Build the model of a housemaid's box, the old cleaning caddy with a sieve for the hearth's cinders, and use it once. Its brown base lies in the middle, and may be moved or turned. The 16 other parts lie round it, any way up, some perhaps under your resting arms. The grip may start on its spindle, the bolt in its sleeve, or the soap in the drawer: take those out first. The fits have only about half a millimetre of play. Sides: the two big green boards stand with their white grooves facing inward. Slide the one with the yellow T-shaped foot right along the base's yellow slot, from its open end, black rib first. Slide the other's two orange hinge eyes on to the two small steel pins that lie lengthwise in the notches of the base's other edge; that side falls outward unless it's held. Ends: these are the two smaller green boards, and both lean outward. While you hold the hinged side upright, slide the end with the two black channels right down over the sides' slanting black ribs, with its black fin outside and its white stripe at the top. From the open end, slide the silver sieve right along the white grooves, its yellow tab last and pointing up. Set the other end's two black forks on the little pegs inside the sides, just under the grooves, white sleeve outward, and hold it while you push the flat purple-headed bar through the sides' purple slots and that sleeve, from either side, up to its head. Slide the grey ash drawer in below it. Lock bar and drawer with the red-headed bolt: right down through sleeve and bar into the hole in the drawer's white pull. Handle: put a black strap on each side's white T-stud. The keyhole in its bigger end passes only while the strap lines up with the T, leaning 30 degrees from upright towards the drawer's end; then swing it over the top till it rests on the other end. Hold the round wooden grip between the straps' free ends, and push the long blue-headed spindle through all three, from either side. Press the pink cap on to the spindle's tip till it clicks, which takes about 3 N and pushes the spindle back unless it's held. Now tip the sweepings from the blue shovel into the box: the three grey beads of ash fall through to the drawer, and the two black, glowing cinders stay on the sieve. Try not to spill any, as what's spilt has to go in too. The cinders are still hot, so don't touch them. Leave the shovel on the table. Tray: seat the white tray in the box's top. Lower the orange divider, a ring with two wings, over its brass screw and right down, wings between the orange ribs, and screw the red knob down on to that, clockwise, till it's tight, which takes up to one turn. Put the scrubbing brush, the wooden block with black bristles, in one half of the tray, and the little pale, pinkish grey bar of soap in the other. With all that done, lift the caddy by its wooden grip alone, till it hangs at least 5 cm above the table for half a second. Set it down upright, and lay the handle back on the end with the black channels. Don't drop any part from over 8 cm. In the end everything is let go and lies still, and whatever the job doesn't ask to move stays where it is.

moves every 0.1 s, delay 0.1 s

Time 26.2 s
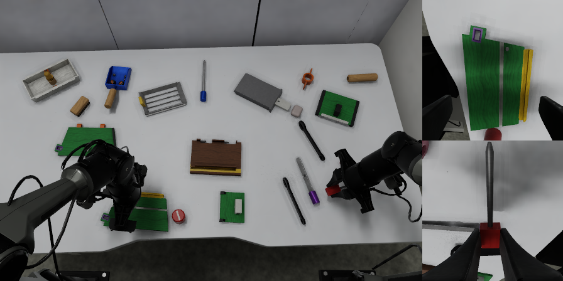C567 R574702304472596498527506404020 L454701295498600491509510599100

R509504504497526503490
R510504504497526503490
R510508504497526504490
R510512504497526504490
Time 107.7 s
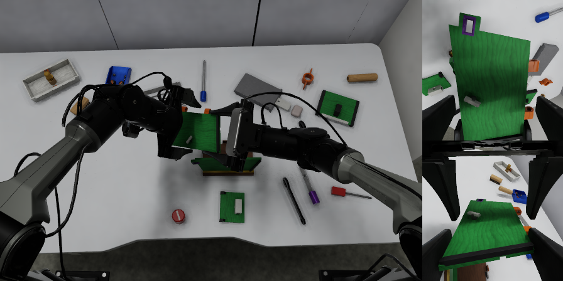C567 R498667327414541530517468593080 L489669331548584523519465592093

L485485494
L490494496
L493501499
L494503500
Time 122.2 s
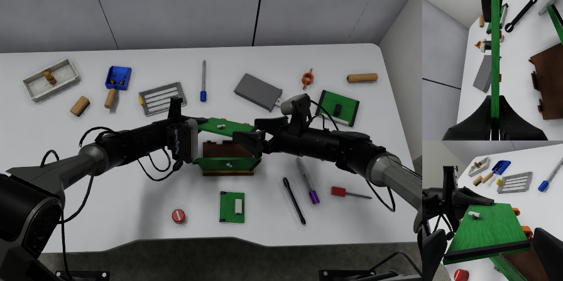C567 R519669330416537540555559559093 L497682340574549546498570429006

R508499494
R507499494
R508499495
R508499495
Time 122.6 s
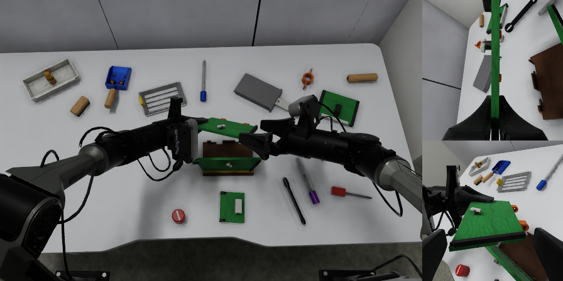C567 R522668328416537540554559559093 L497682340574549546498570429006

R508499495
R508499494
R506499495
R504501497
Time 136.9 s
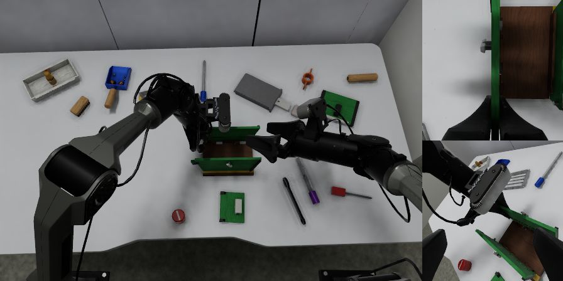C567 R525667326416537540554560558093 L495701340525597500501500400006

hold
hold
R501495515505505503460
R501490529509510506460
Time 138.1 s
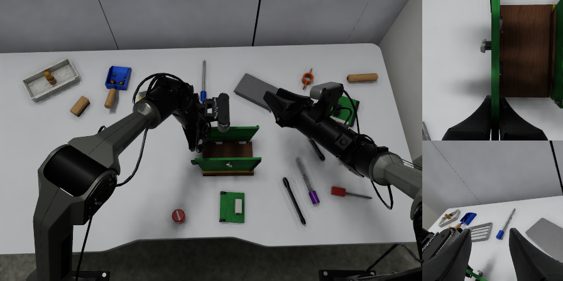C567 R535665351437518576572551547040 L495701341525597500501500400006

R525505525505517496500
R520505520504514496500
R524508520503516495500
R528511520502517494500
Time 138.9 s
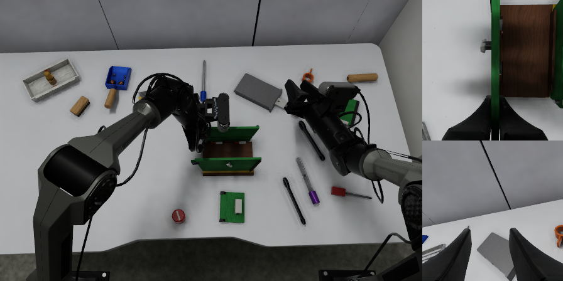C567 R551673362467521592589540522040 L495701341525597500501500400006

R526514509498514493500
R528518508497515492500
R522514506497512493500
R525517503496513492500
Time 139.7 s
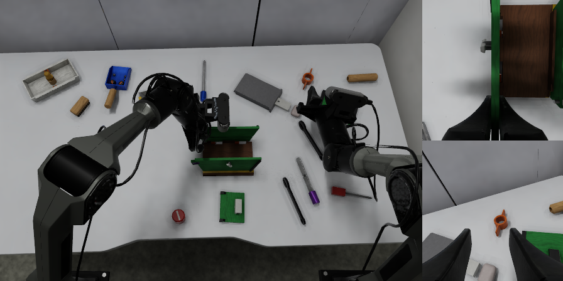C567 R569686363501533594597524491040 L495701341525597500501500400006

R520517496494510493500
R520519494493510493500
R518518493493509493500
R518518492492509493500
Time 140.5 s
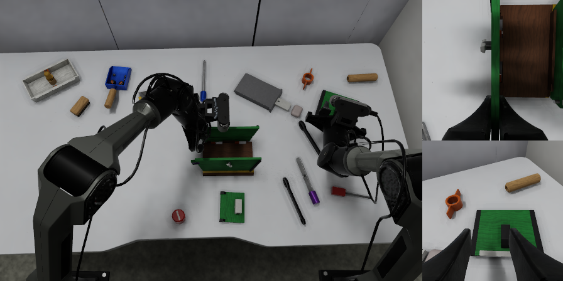C567 R581697358524546585595506470040 L495701341525597500501500400006

R506507496497504498500
R505506497497503498500
R504506497497502498500
R504506498497502498500
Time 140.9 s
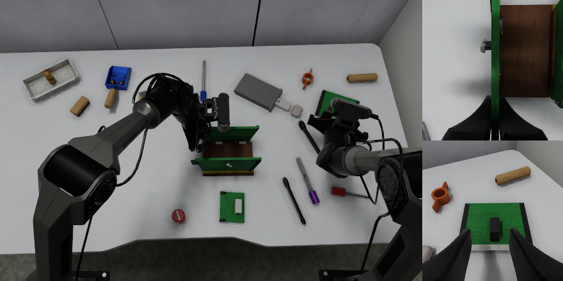C567 R584700356529549582594502465040 L495701341525597500501500400006

R504506498498502498500
R503504498498502498500
hold
hold
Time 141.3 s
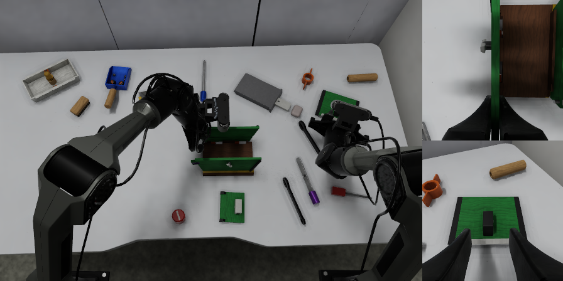C567 R585702355532552580593499464040 L495701341525597500501500400006

R499499502
R498498503
R499498503
R499498503
R499499502
R499499502
R499499502
R499499502
R499499502
R499499501
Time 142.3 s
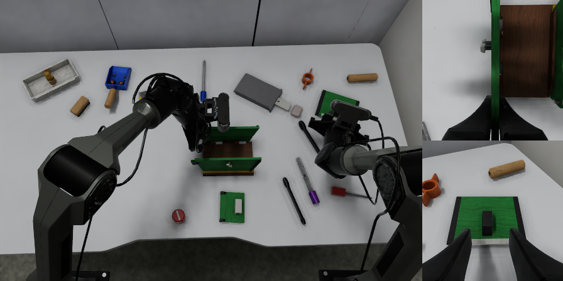C567 R585702355532552579593498463040 L495701341525597500501500400006

hold
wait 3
R504502509
R506505515502501501500
R508507517
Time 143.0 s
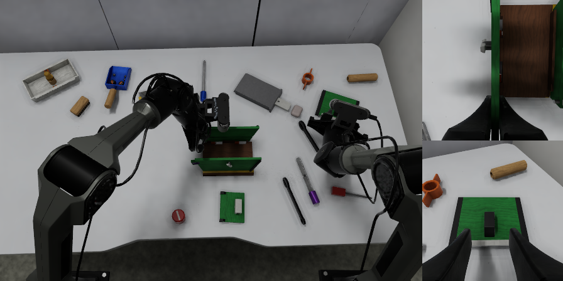C567 R585702356532551580593499464040 L495701341525597500501500400006

R508508515
R507506512
R506505510
R505505509
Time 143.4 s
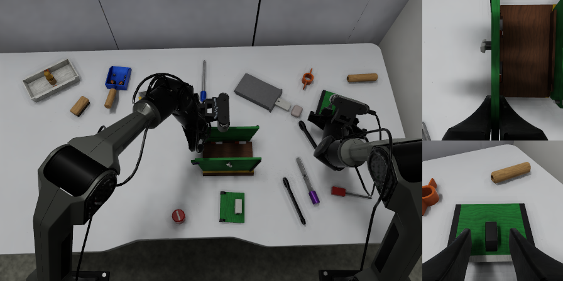C567 R586705361532550580593499463040 L495701341525597500501500400006

R504504506
R503504505
R504504506
R504505507
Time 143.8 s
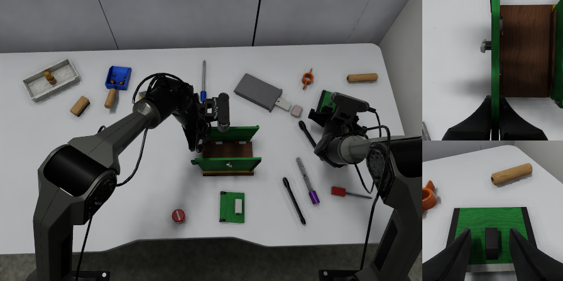C567 R587706363532550580593499463040 L495701341525597500501500400006

R504504505
R503503502
R502502501
R502501501
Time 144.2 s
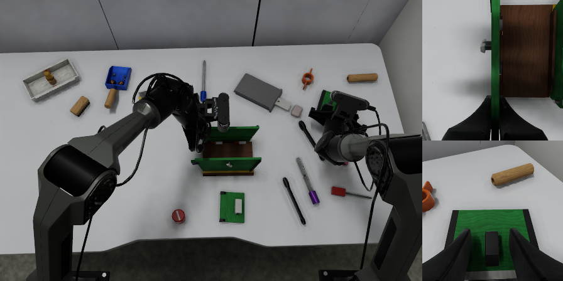C567 R588707365532550580593499463040 L495701341525597500501500400006

R502501500
R502501500
R502501500
R502501500
R502501500
R502501500
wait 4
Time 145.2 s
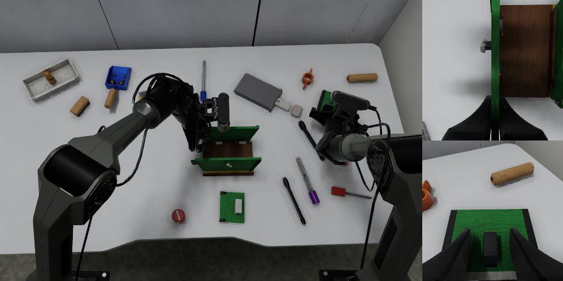C567 R588707365532551580593500463040 L495701341525597500501500400006

hold
R500500500501499500460
R500500500501499500460
R500500500501500500475
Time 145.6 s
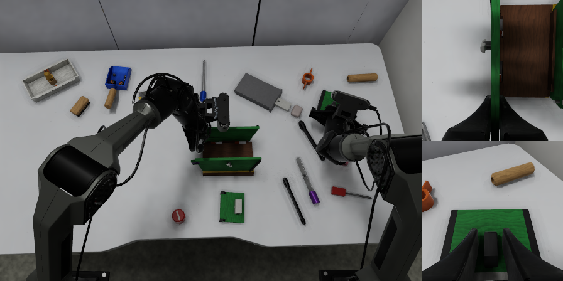C567 R588707365531550580593500464020 L495701341525597500501500400006

R500501499500500500487
R501501498500500499487
R501501498500500499487
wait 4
R500487499
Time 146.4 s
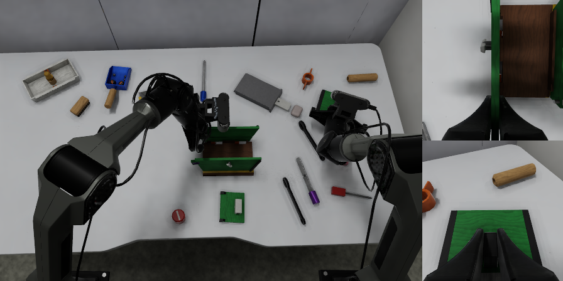C567 R588707365531550581593500464014 L495701341525597500501500400006

R498474500500501501490
R490468504501500509490
R484468509502500516490
R476475512502498521490
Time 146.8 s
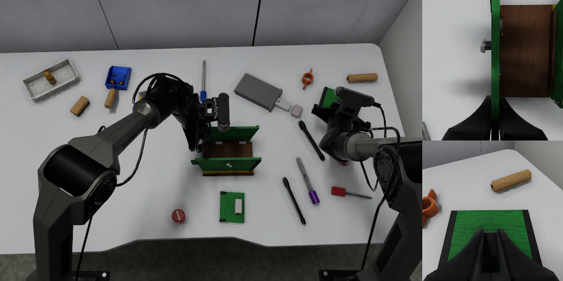C567 R587702365530552580593504463014 L495701341525597500501500400006

R473479513501499523490
R472481512500499524490
R471480511500499524490
R472478509499499524490
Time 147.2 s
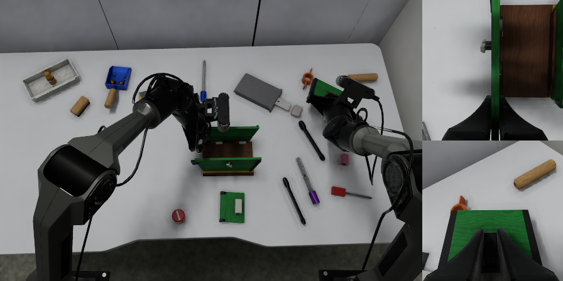C567 R579697368516558580589526463014 L495701341525597500501500400006

R472476508498499524490
R473474505497500524490
R473473502496500523490
R475472498494501523490
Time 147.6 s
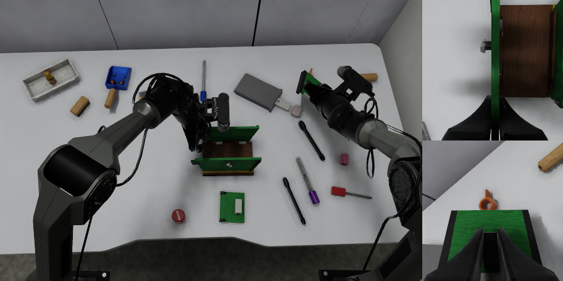C567 R570693369501563577579547461014 L495701341525597500501500400006

R476472496492501522490
R479471492490503521490
R481470488488505520490
R485472483487506517490
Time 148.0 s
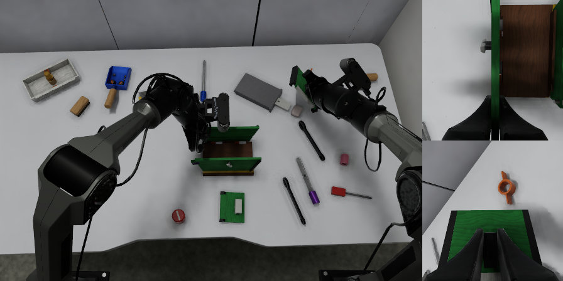C567 R563686367487569571565560453014 L495701341525597500501500400006

R488473480486507515490
R489476479485507515490
R489479478484507515490
R488483477484507515490
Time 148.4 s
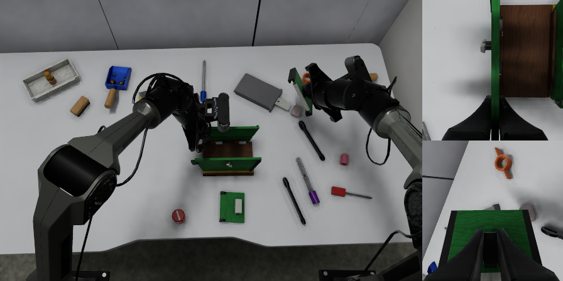C567 R559680361480578559550560438014 L495701341525597500501500400006

R487485477483507515490
R485488477483507516490
R484490477483507516490
R483493477483507516490
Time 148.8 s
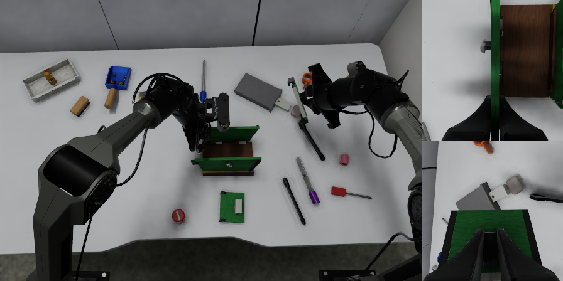C567 R556679354473585545536552423014 L495701341525597500501500400006

R482495477483507516490
R481497476483506517490
R480498476483506517490
R478498476482505517490
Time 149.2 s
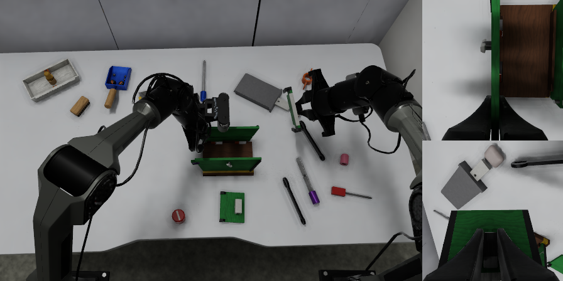C567 R552679347463587532522542412014 L495701341525597500501500400006

R477498474481505517490
R477497474480504517490
R477494473480504517490
R477492474480504517490
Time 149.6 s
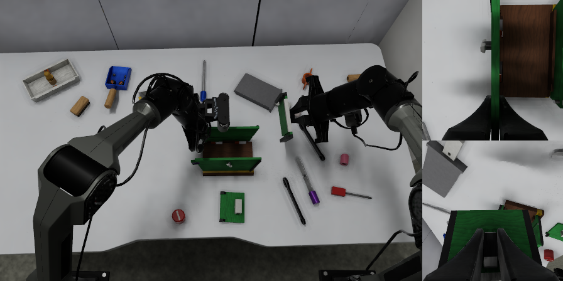C567 R546679340449584517509525404014 L495701341525597500501500400006

R478490476481503516490
R483491482485502513490
R484493484487501512490
R486494486489501511490
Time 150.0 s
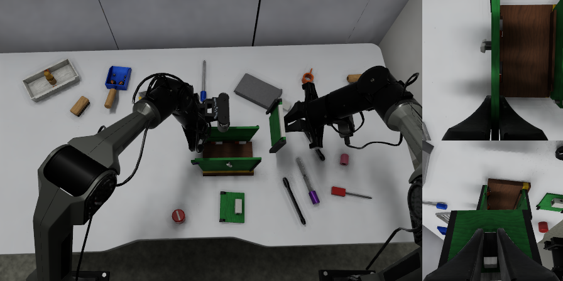C567 R541677335440580507503511401014 L495701341525597500501500400006

R486495487490501510490
R488495488491500509490
R490498491494500506490
R491501493496499505490
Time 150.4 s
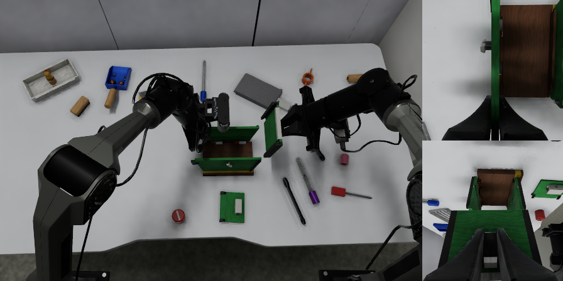C567 R539677332435576502501503400014 L495701341525597500501500400006

R492503495497499504490
R492504496498499503490
R493501498499499503490
R494498498500499503490
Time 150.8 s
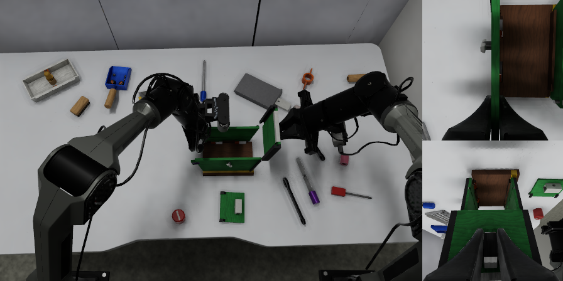C567 R538680331434575500500500400014 L495701341525597500501500400006

R494497498500499503490
R494496498500499503490
R494496498500499503490
R494495498500499503490
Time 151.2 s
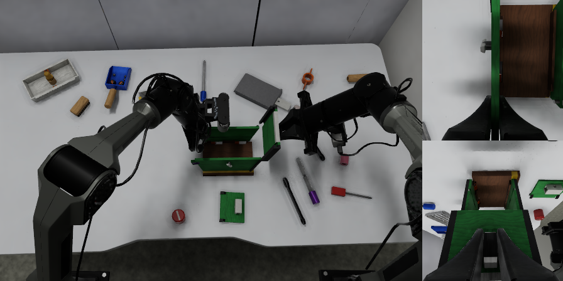C567 R538680331434575501500501400014 L495701341525597500501500400006

R494495498500499503490
R494495498500498503490
R494495498500498503490
R494495498499499503490
R494495498499499503490
R494495498499499503490
R494495498499499503490
R494495498500499503490
R494495498500498503490
R494495498499499503490
R494495498499499503490
R494495498
R494495498500499503490
R494495498500498503490
R494495498499499503490
R494495498
R494495498
R494495498499499503490
R494495498500498503490
R495496498
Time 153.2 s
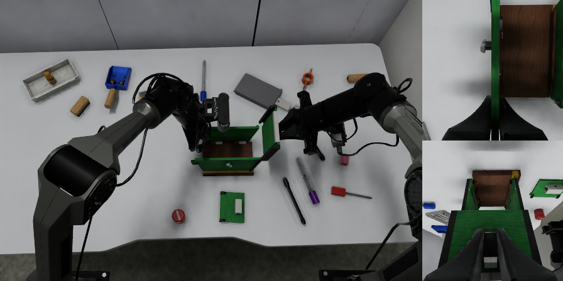C567 R538680331434575501500501400014 L495701341525597500501500400006

R495496497
R495496497
R495496497
R495496497
R495498497499498501490
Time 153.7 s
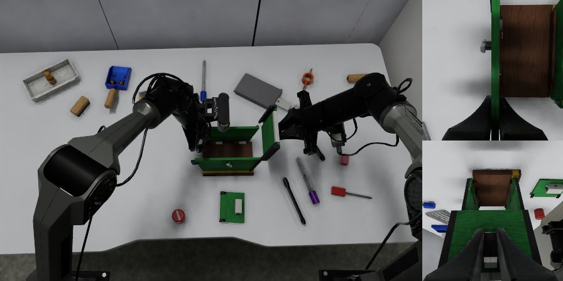C567 R538680331433575501500501400014 L495701341525597500501500400006

R495501496
R497501497
R498501497
R499500498
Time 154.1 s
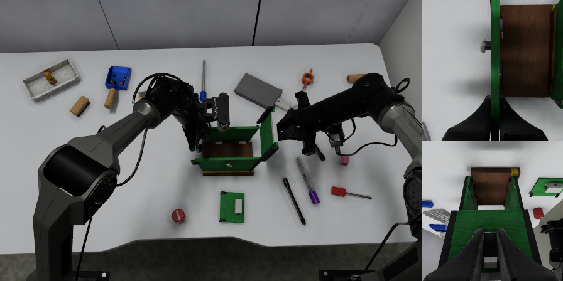C567 R537680331433574500501501400014 L495701341525597500501500400006

R499500498
R499500498
R499500498
R499500498
R499500498
R499500498
R499500498
hold
hold
hold
hold
R499499500
R499498500
R499498500
hold
R500498501
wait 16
R499501500
R499502501
R499503501
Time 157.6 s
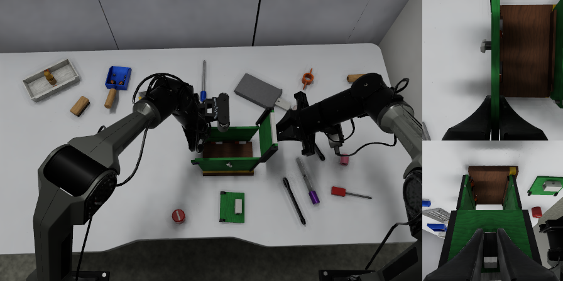C567 R536680330433574499502500400014 L495701341525597500501500400006

R499504501
R499505501
R499506501
R499507501
R499508501
R499509501
R499510500
R499510500
R500509500
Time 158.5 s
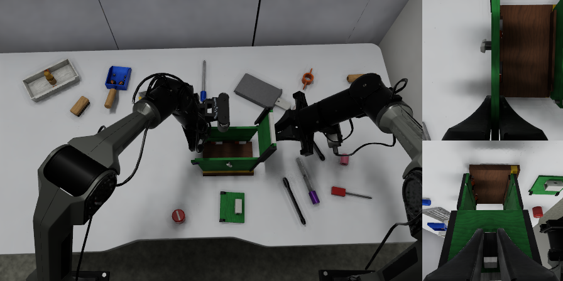C567 R536680330433574499502501400014 L495701341525597500501500400006

R500508500
R500508500
R500508500
R500508500
R500508500
R500507500
R501507500
